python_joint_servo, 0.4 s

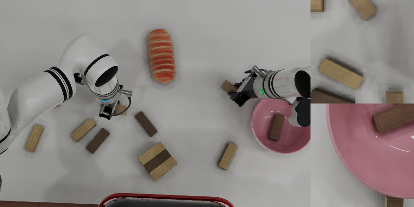R joints 42 94 -130 -56 72 51 149, 407 -176 43, 19 29 -94, -82 57 0, 21. L joints -62 -105 143 49 -70 -65 -120, 356 127 40, 0 -1 -100, 95 -31 0, 21. Camera 104 15 1061, 25 1 -97, 4 -100 0
right.servo_j([0.727, 1.637, -2.262, -0.983, 1.255, 0.889, 2.594])
right.gripper.move(0.021)
left.servo_j([-1.088, -1.826, 2.498, 0.861, -1.219, -1.140, -2.088])
left.gripper.move(0.021)

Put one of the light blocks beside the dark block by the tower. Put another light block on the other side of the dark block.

right.servo_j([0.757, 1.733, -2.360, -1.225, 0.934, 0.933, 3.152])
right.gripper.move(0.000)
left.gripper.move(0.000)
